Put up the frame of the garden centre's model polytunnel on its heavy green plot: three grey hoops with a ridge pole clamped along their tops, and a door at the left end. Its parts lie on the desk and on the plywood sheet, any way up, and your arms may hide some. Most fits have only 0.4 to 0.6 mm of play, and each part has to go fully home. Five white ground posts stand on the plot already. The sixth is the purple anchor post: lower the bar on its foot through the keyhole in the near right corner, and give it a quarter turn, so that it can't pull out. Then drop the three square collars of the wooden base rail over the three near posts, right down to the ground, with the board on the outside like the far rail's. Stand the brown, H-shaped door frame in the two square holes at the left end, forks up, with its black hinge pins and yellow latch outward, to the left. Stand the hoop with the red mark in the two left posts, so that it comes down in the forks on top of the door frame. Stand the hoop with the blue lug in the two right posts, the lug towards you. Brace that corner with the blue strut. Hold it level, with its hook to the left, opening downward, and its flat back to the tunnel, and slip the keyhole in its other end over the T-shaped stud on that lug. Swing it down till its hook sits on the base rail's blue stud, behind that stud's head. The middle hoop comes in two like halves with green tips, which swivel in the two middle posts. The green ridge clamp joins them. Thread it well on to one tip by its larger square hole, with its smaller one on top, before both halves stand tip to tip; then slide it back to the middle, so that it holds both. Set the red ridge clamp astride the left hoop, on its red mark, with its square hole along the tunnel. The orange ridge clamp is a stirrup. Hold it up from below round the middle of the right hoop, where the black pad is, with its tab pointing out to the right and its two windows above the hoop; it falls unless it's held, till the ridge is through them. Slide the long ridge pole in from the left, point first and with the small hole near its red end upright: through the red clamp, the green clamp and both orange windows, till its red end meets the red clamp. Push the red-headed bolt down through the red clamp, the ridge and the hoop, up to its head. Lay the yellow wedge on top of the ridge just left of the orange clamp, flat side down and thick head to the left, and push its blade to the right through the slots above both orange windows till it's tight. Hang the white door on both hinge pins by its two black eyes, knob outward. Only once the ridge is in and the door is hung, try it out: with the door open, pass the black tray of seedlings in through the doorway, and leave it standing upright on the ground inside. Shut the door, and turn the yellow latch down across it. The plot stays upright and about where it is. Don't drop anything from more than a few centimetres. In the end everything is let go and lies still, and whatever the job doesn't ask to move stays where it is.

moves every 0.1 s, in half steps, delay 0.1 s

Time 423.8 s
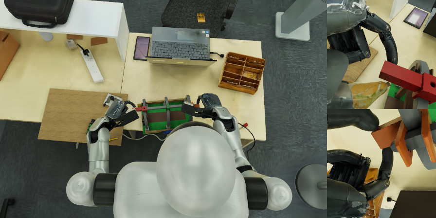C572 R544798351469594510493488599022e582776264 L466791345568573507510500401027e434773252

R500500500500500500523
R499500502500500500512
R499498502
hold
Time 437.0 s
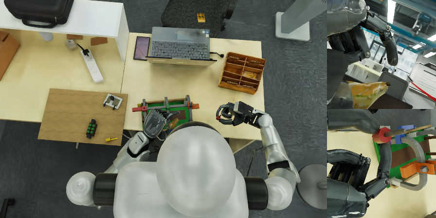C572 R564783332409515460461505592014e618767265 L515748323577535552501582443027e434773252

R447458494474512554490
R447458494473512552490
R445456493473512552490
R445456493473512552490
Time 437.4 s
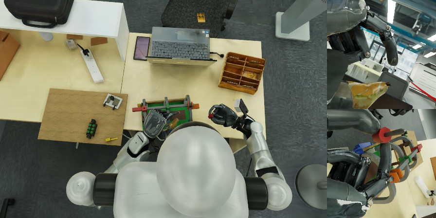C572 R554774331409472470467509594014e607773259 L515748323577535552501582443027e434773252

R445456493470512553490
R445454493470512553490
R444454491469512550490
R444452491469512550490
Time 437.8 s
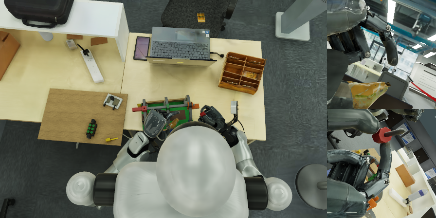C572 R543765331424436489471518594014e593777251 L515748323577535552501582443027e434773252

R444452491469512552490
R443452492467512551490
R443452492467512549490
R444450491467512549490
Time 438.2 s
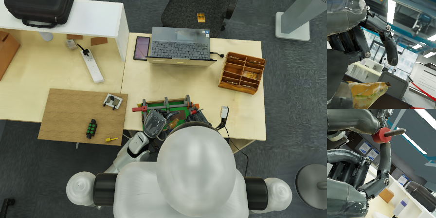C572 R532756330451414513472530591014e576777242 L515748323577535552501582443027e434773252

R468468494481506531490e471492482 Le503500499
R491486496494502510490e521506506 Le503500499
Re535510514 Le503500499
R477476497487504521490
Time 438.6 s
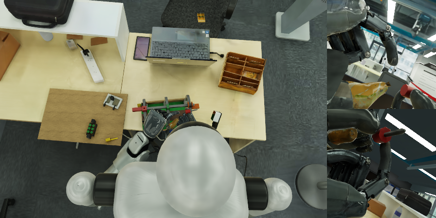C572 R527751329468409526470536588014e568775237 L515748323577535552501582443027e434773251

R477478499487504521490
R486484497496500511490e487496499
Re509504506
hold
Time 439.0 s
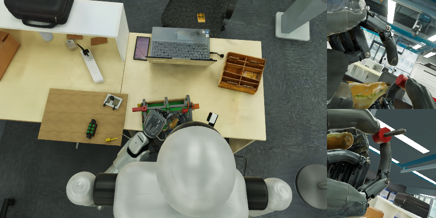C572 R524749329476408532468538587014e566774237 L515748323578535552501582443027e434773251

hold
hold
L511498511497502503496
L520498521496504505500
L521494523496504505500
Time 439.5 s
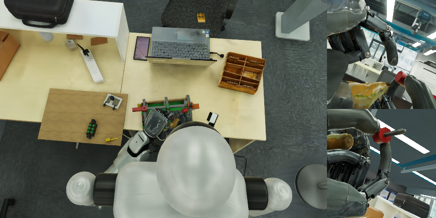C572 R524748329476408531468538587014e566774237 L516748324578537551499581442027e435774252

L518496520
L512496518497502503500
L508498512
L505500509
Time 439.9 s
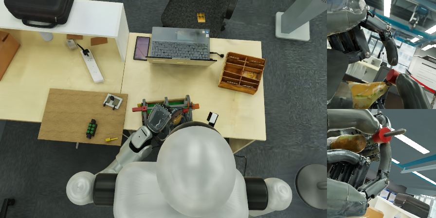C572 R524748329476408531468538587014e566774237 L519747327578541548495580440027e437774257

L508504507
L510504508
L510502506
L510504506e498498516
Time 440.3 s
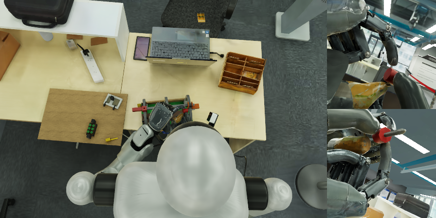C572 R524748329476408532468538587014e566774237 L521748329578541548495580440027e438774258

L507504505e493498517
L503504503
R496500499 L501504503
R496500499 L499506502
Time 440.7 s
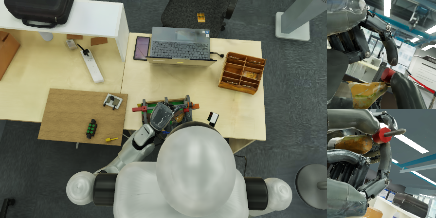C572 R524748329477408532469538587014e567774237 L522748329578540548496580440027e438773260

R494500498 L499506502
R494500498 L500506500
R496500499 L500506500
R497500497 L499504502
R497500497 L499504502
R496500499 L500506500499500502491
R496500499 L499506502499500502491
L499504502
hold
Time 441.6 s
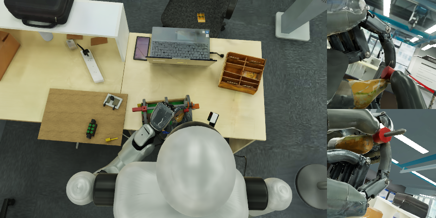C572 R524748329477408532468538587014e567774237 L522748329578540548495580440019e438773260

L499502502
L499502502
L499502502500498500483
L499502502500498500483
L500504504500500500489
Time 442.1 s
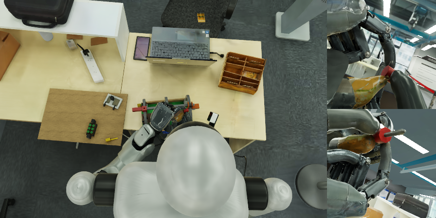C572 R524748329477408532468538587014e567774237 L522748329578540548495580440014e438773260

L500504504500500500489
L501504503499500502489
L499502502
hold
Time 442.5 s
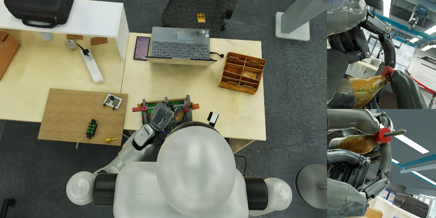C572 R524748329477408532468538587014e567774237 L522748329578540548496580440014e438773260

hold
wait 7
R498500499500500500524
R498500499500500500524
R498500499500500500516
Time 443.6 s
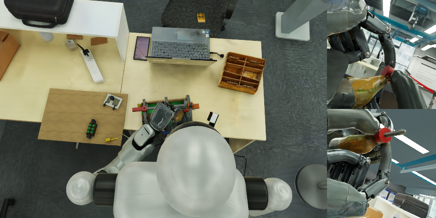C572 R524748329477408532468538587021e567774237 L522748329578540548495580440014e438773260

hold
hold
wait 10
R507508498
R514518497
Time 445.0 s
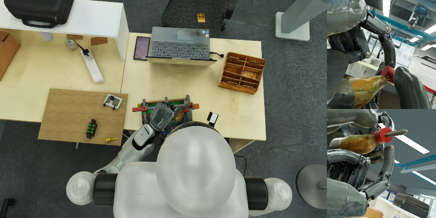C572 R524748329477408531468538587029e567774237 L522748329578540548495580440014e438773260

R525530497e544512509
R532540500e552512510
R522526500
R510510502
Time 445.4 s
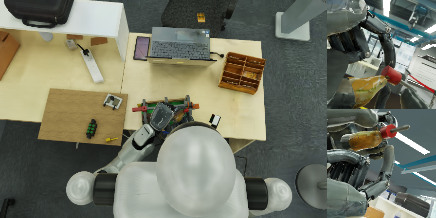C572 R527753328476408531467537587029e573776238 L522748329578541548495580440014e438773260

R507502505
R507502505
R505502504
R504502501
R504502501
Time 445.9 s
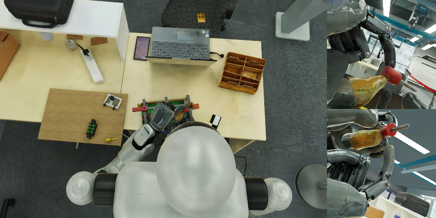C572 R528754328477408531468537587029e574776238 L522748329578541548495580440014e438773260

hold
hold
hold
hold
R522498500492490493527 L474516511497502525490
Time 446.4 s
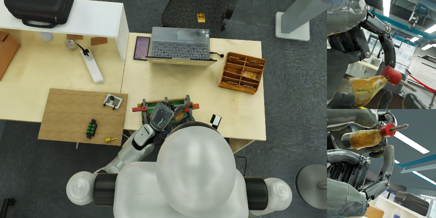C572 R528754328477408531468538587029e575776238 L522748329578541548495580440014e437773261

R543496500484480487527 L446530522496506548490
R546496497482476484516 L428530530499508558490
R536500497482476484505 L429532528498510559490
R520508499483476483500e526498489 L429530528498510559490
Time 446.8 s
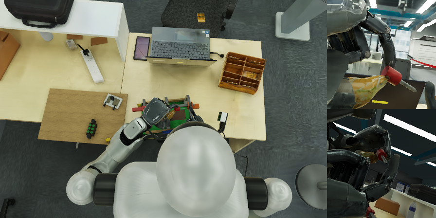C572 R535754328464415538460551577054e584777236 L512755333562566543467571438014e426771268

R507514503483474483500e510498496 L429530528500510560490
R491524505482476486500 L430528530500510560490
R478528506482476486500 L430528530498510559490
R460536508482476484500 L432526529499510558490
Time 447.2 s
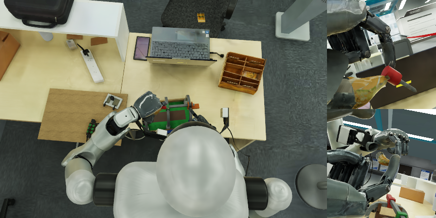C572 R535759329448425541455565561055e588777236 L498762339531588537437548439014e413763281

R447542509484476485500 L432526531499510558490
R441544509484478485500 L431528533498508559490
R438544510485480488500 L431528533498508559490
R436540509487482490500 L446532528499508547490
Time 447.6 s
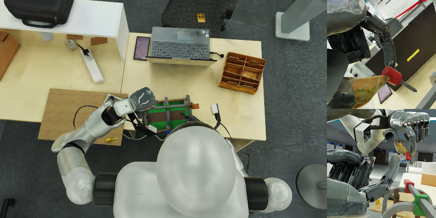C572 R525768331434436540454577545055e589777244 L485770344494594532419514443014e407752293

R436542509489482489500 L461538523499506534490
R462522504494490493500 L480526512500502517490
R487504501 L494506504
R496498499
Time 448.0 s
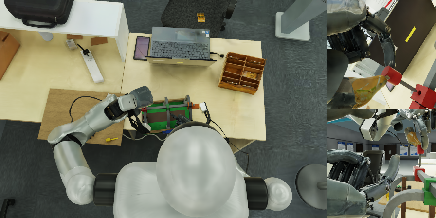C572 R516774332427443539455582535055e586778250 L478776347476592532416497446014e406746299

R496498499
R496498499
R496498499
hold
hold
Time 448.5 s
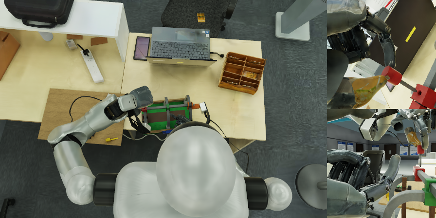C572 R516774332427443538455582535055e586778250 L478776347476592532416497446014e405746299

hold
L499502497499504497490
L499502497497508497490
L496504499
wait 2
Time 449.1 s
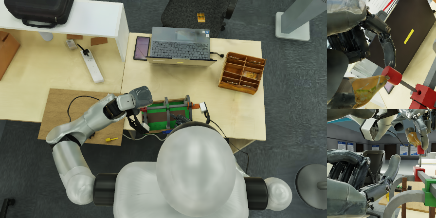C572 R516774332427443538455582535055e585778250 L478776347478592533414498448014e404745299

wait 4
L501500498
L503500497
hold
Le497494503
Le497494503
hold
hold
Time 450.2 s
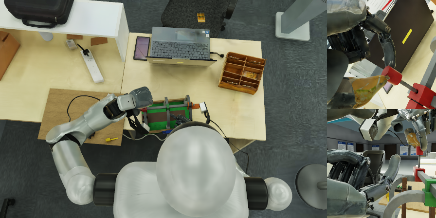C572 R516774332427443538454582535055e585778250 L478776347478592532414498449014e404745299

hold
hold
L500506500
L500510500
L498512499
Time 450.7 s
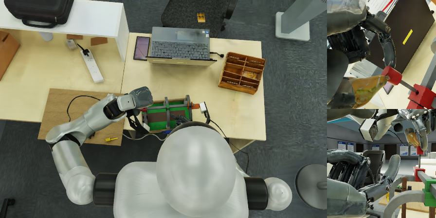C572 R516774332427443538454582535055e585778250 L478776347479592532414498449014e404745299

L498514499
L498514499
L498514499e493492502
L498512499e493492502
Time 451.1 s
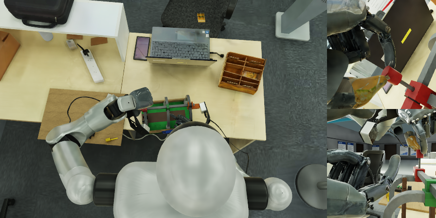C572 R516774332427443538454582535055e585778250 L478779346479592532414498449014e404745298

L497508501
L497508501
L498512499
L498512499
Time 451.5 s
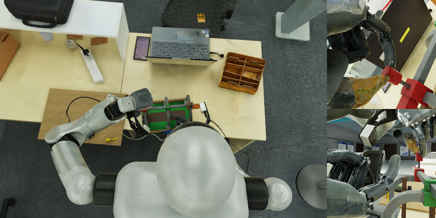C572 R516774332427443538454582535055e585778250 L478780346479592532414498449014e403745299

L498512499
L500510500
L500510500
L500510500
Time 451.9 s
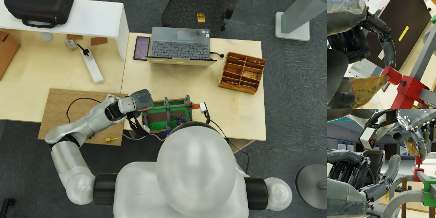C572 R516774332427443538454582535055e585778250 L478782346479592532414498449014e403745298

L500510500
L501510498
L501512498
L500512500
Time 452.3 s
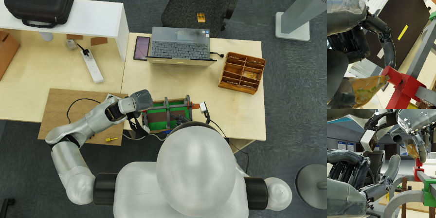C572 R516774332427443538454582535055e585778250 L478783346478592532414498449014e403746298

L500510500
L501506498
L501504498
L501504498
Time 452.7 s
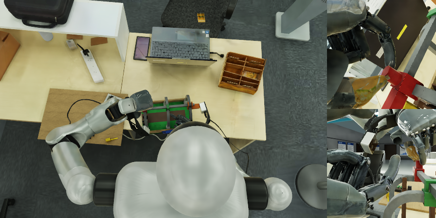C572 R516774332427443538454582535055e585778250 L478784346479592532414498449014e404746297

L501504498
L501504498
hold
hold
L500500500
hold
hold
hold
L500500500500500500507
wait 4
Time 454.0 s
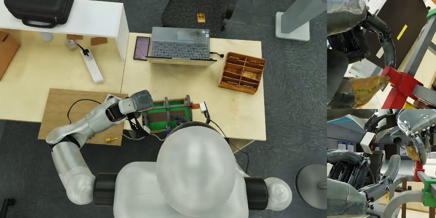C572 R516774332427443538454582535055e585778250 L478785346479592533414498449014e404746297

L500500500500500500514
hold
L500500500500500500493
L500498500500500500490
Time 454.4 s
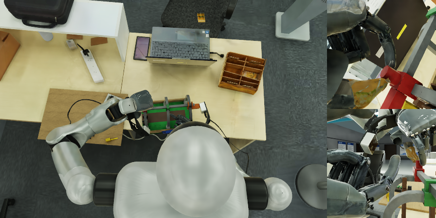C572 R516774332427443538454582535055e585778250 L478785346478592532414498449018e404746297

L500498500500500500495
hold
hold
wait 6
L500500500500500500521
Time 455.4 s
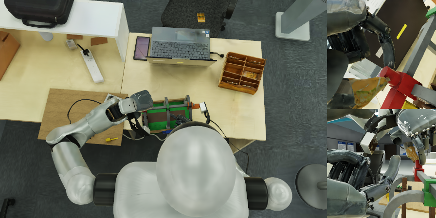C572 R516774332427443538454582535055e585778250 L478785346478592532414498449015e404746297

L500500500500500500521
L500500500500500500512
hold
hold
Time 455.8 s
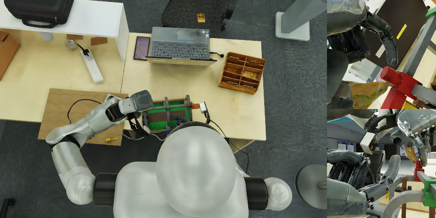C572 R516774332427443538454582535055e585778250 L478785346478592532414498449027e404746297

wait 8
L505478493
L510454485
L479452472498484484500
L445464461492470471500
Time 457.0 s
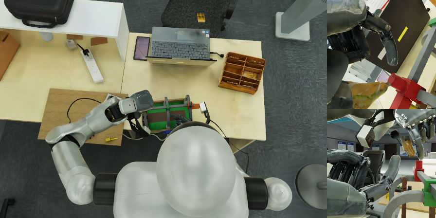C572 R516774332427443538454582535055e585778250 L479778344480593531415500447027e402746296

L409516447483460467500
L400546443481458467500
L397572435479456466500
L397578433479456466500
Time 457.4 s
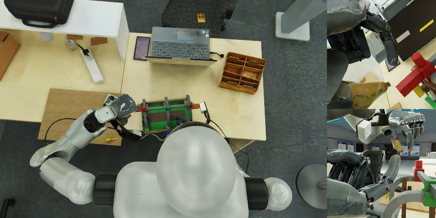C572 R516774332427443538454582535055e585778250 L464778336499598521435516426027e390748275

L396590431475456466500
L395596433477458467500
L402600433477458467500
L406602433477460467500
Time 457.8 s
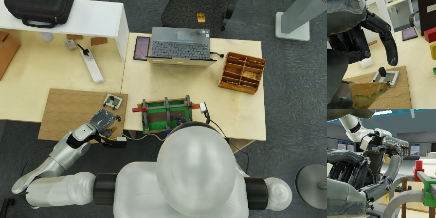C572 R516774332427443538454582535055e585778250 L444792326522597513465520408027e382744252

L418598440481464471500
L430594449483466472500
L449588460487474478500
L460586471491480484500
